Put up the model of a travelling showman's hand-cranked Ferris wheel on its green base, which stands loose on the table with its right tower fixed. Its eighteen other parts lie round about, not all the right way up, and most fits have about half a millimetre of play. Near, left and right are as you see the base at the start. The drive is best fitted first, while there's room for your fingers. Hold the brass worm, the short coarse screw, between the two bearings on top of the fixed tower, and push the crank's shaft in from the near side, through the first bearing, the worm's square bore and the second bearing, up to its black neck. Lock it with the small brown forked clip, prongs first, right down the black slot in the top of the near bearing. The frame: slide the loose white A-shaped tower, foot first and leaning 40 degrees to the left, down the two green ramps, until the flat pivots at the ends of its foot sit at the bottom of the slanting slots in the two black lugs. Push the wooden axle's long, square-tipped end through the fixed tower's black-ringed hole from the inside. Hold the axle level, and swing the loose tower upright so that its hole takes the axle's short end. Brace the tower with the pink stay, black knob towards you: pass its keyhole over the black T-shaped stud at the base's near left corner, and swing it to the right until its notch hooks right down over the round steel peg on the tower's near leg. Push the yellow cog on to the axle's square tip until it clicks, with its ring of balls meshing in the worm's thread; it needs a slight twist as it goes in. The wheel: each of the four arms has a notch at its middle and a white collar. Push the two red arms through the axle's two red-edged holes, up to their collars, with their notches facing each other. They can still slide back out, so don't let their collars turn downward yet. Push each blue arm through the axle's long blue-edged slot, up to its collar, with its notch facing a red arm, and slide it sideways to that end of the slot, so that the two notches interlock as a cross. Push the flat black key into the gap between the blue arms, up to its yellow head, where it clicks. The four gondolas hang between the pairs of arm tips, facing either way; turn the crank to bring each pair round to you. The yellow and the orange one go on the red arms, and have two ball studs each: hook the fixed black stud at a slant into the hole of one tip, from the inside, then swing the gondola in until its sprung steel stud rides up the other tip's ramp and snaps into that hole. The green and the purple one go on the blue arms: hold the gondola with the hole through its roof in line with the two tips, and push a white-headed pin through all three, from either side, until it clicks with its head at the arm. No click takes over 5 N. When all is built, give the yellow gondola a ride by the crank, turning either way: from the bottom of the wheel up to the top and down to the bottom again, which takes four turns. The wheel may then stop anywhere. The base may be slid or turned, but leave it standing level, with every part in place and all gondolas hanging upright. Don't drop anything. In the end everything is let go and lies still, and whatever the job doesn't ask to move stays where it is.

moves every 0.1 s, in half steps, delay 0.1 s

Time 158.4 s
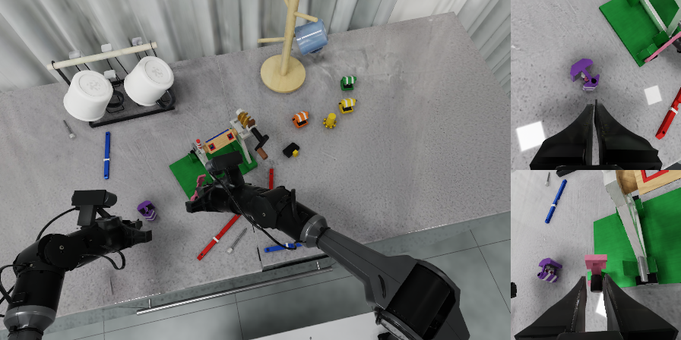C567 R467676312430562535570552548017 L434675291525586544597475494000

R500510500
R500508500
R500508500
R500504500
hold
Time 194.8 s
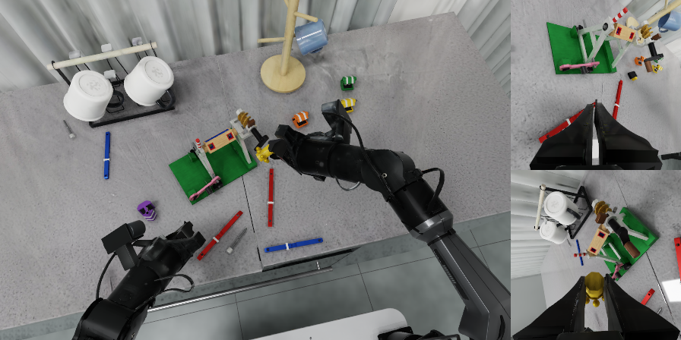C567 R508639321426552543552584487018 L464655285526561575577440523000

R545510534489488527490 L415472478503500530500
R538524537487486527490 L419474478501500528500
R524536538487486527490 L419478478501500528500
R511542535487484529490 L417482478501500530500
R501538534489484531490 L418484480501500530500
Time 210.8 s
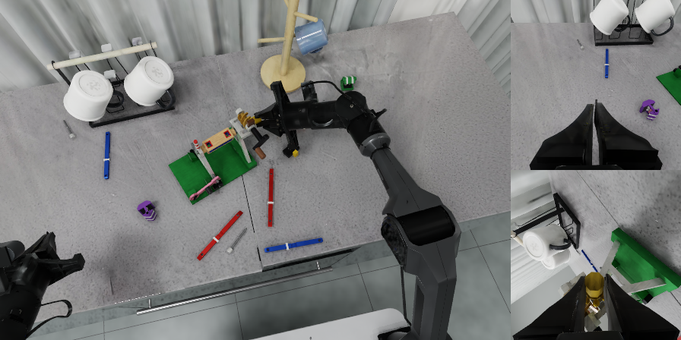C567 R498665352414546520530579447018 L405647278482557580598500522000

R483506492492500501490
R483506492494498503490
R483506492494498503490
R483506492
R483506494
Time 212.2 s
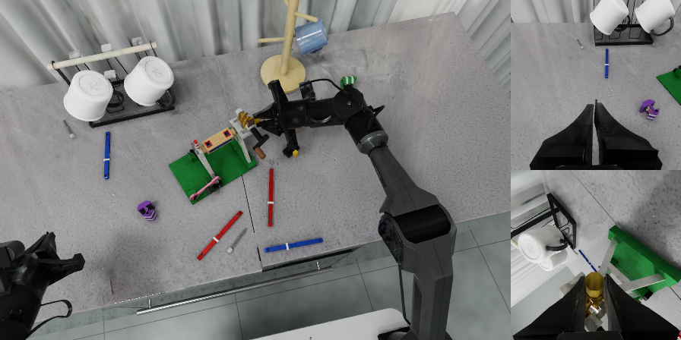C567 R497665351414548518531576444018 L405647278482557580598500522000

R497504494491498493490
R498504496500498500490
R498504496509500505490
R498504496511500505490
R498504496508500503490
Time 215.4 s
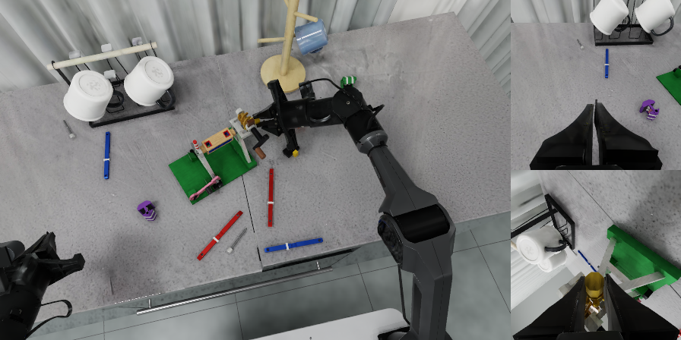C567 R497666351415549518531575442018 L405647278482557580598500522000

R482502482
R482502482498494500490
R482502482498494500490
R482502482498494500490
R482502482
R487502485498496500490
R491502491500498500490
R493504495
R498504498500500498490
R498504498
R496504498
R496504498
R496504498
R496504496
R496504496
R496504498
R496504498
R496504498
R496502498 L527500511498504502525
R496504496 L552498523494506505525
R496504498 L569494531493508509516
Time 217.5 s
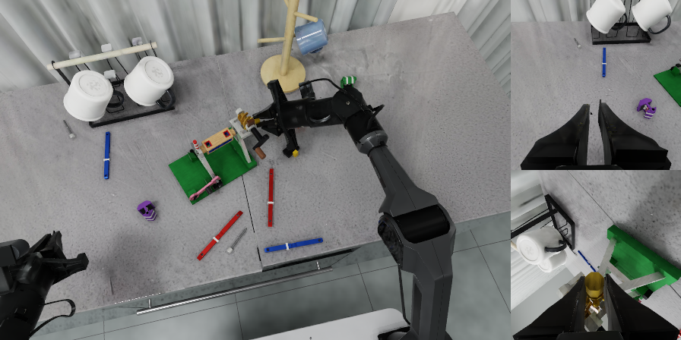C567 R497666351415549518532575442018 L408648279484558580598500519015

R498504498 L570488535495506511500
R498502498 L543490528499502508500
R496504498 L543492528499502508500
R498504498 L553496533495506511500
R498504498 L560496534493508511500
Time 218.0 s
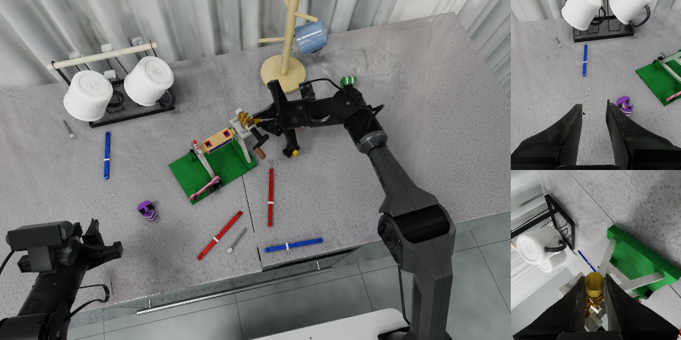C567 R497666351415549518532575442018 L422648284486562577599505514023

R498504498 L560498536493508513500
R496504498 L562498536493508515500
R496504498 L564500538493508515500
R496502496 L564500538494508517500
R498504498 L562502538494508517500
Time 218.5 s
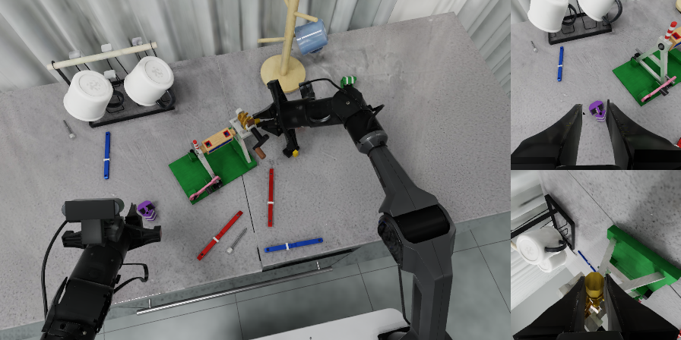C567 R497666351415549518532575442018 L438649292489566574599510506023

R498504498 L560502538494506517500
R498502498 L556502539494506517500
R498504498 L554502539494506519500
R496504498 L554502539496508518500
R496504498 L552502537496508518500
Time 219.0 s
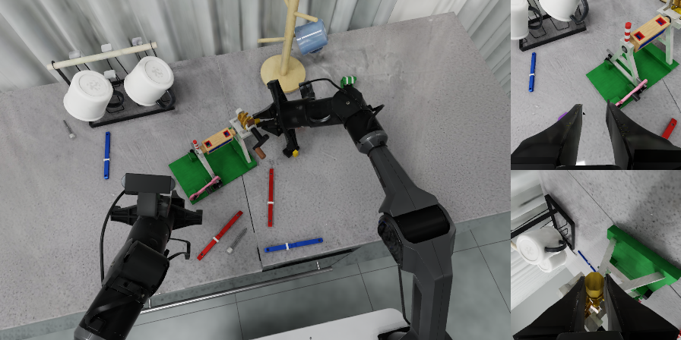C567 R497666351415549518532575442018 L455653302490571570599516498023

R498504498 L550500537496508518500
R498504498 L548500538496506518500
R496502498 L546500538496508520500
R498504498 L546500538498508520500
R498504498 L540496534498508520500
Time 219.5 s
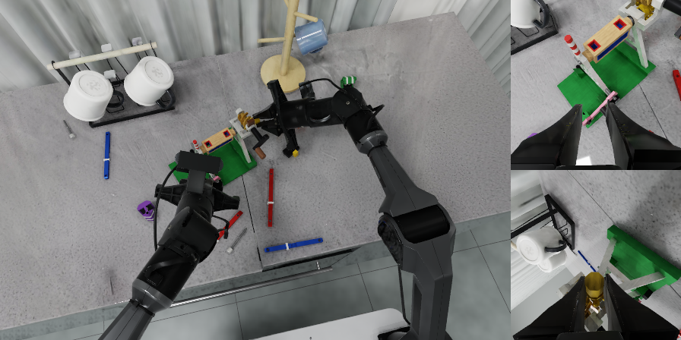C567 R497666351415549518532575442018 L471659311491575566597521490023

R498504498 L520486520500504516500
R496504498 L511482515501502514500
R498502498 L507478513501502514500
R498502498 L505476512503502514500
R496504496 L501474508503502512500
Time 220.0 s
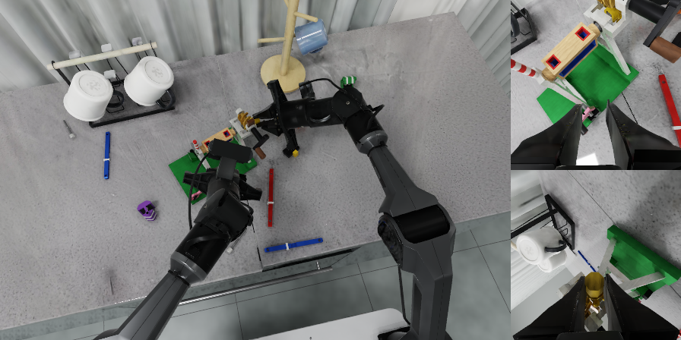C567 R497666351415550518532575442018 L481664318491577563595525484023

R498504498 L496470504503502512500
R498504498 L492466503503500510500
R498504498 L490464503505500510500
R498502498 L488464501505500510500
R498502498 L488462501505500510500
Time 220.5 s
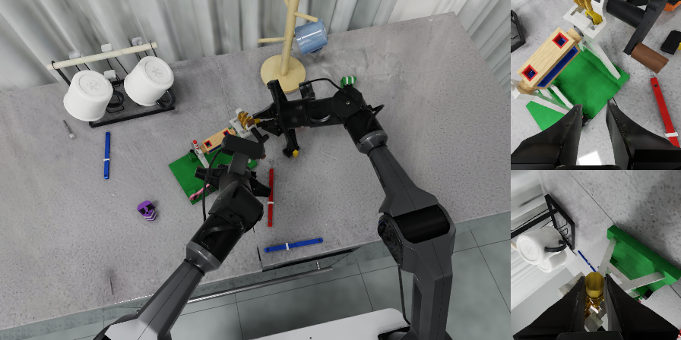C567 R497666351415550518532575442018 L485666320491578561595526481023

R498504498 L488460501505500510500
R496502498 L484458498507498509500
R498504498 L477456494507498509500
R498504498 L475454492507498509500
R498502498 L473452493509498509500
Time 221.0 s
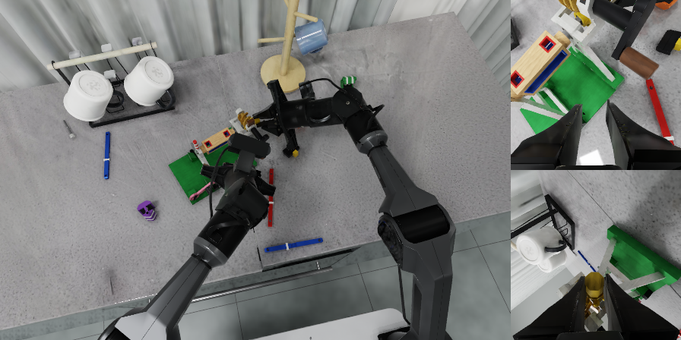C567 R497666351415550518532575442018 L487668321491579560594527479023

R498504498 L473452493509498507500
R496504498 L473452493509498507500
R498502498 L475456492507498507500
R498502498 L480468496505498506500
R496502498 L488484497
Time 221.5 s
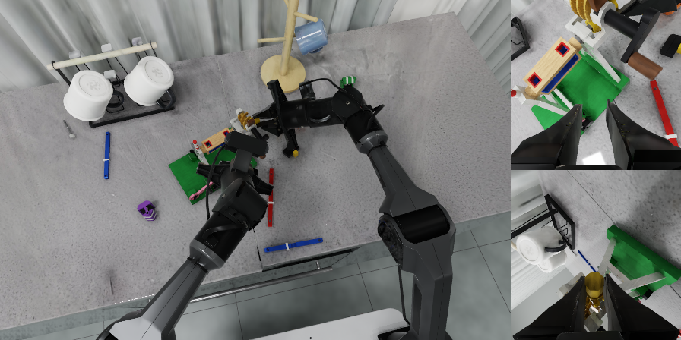C567 R497666351415550518532575442018 L485663321489578562594529481023

R498504498 L494494501
R498502498
R498502498
R498502498
R493502493504498502490
R487502489511494505490
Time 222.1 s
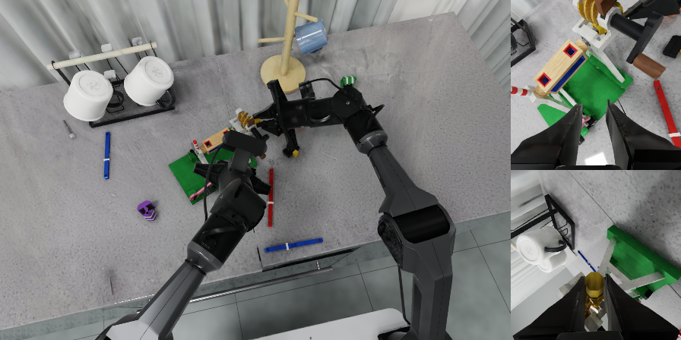C567 R497666351415550518532575442018 L484662321488577563593530481023

R489502489508494503490
R485502485506492503490
R482502480500492502490
R480500476500492502490
R475500472498490502490
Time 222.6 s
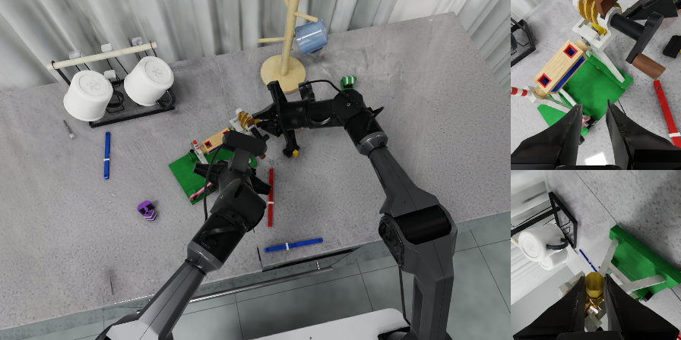C567 R497666351414547519531578446018 L484662321488577563593530481023

R477500472498490502490
R477500474498490500490
R477500474498490500490
R477500474498490502490
R479500474498490502490
R479500474498490500490
R479500474498490500490
R479500474498492500490
R479500474498492500490
R479500474498492500490
R479500474498492500490
R479500474498492500490
R480500476498490500490
R480500476498490500490
R479500474496492498490
R479500474492492497490
R477500474487492493490
R477500472485490493490
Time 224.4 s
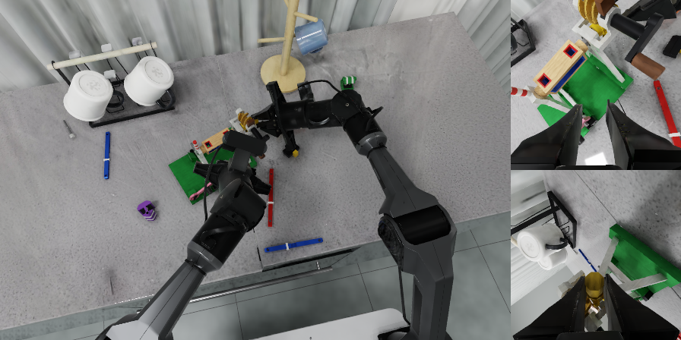C567 R496665351414548518532577445018 L484662321488577563593530481023

R477500472483490494490
R477500474483492494490
R479500474487492495490
R479500474492492499490
R480500476494492501490
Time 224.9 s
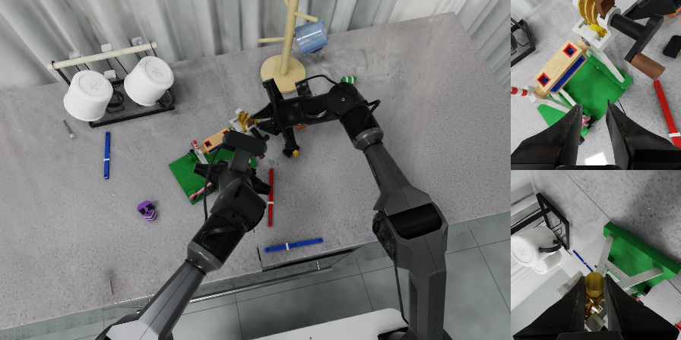C567 R496666350417554514536571439018 L484662321488577563593530481023

R480500476496492500490
R480500476496492500490
R480500476496492500490
R480500476496492500490
R480500476496492500490
R480500476496492502490
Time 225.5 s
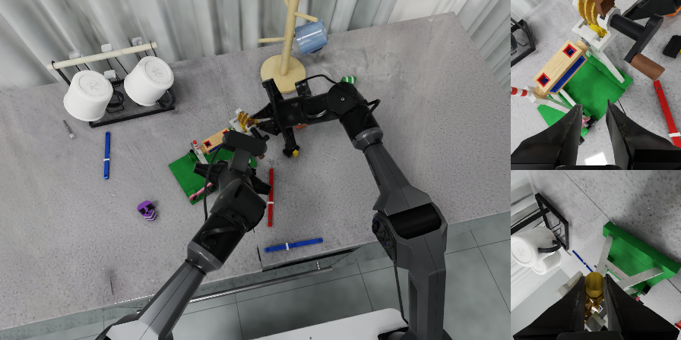C567 R496666350417554514536571439018 L484662321488577563593530481023

R480500476496492502490
R480500476494492499490
R478500476490492497490
R477500474490492499490
R477500474492492499490
R484500481496494500490
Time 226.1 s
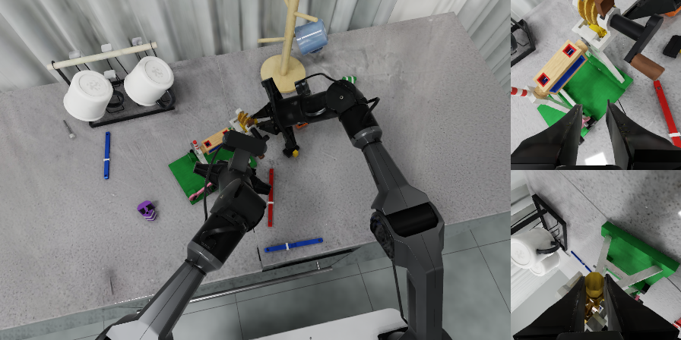C567 R496666350418556513537569438018 L484662321488577563593531481023

R491502489500496502490
R495502494502498502490
R500504498502500502490
R500504500
R504504504504502502490
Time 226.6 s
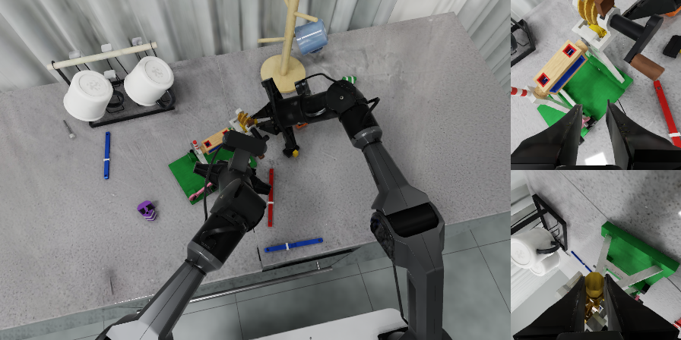C567 R496666350418555513537569438018 L484662321488577563593531481023

R509504507506502501490
R509504509506502501490
R511504511511502505490
R513504513515504509490
R515504513519504510490
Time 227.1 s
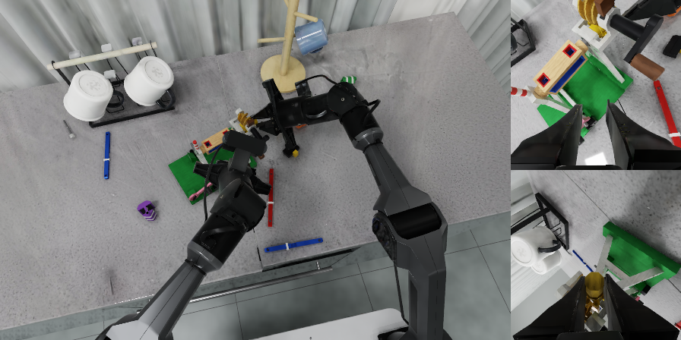C567 R496666350416553514535572440018 L484662321488577563593531481023

R515504515519504510490
R515502515513504507490
R515502513508504501490
R515504513504504500490
R517504512
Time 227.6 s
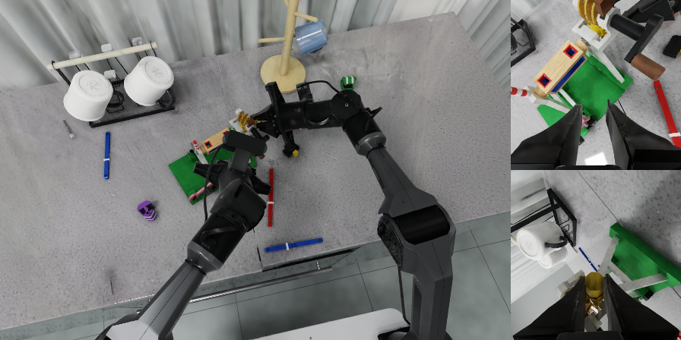C567 R496666350414547518531578446018 L484662321488577563593531481023

R517502512
R515504511
R515502511
R515502511
R511502509
